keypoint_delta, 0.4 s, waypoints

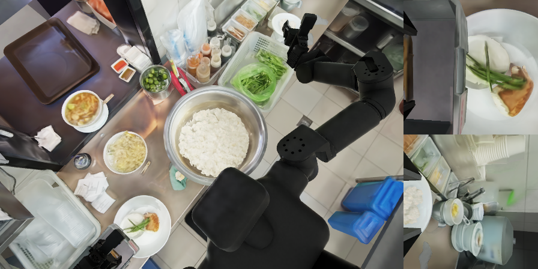R 421 800 725, 16 27 95, 99 0 -16, 60. L -358 922 -238, -1 100 1, 75 1 -66, 78. Camera 1059, 0 97 25, 100 0 0

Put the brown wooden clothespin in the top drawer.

R500500500505500499496500501 L500518499514499488491501508
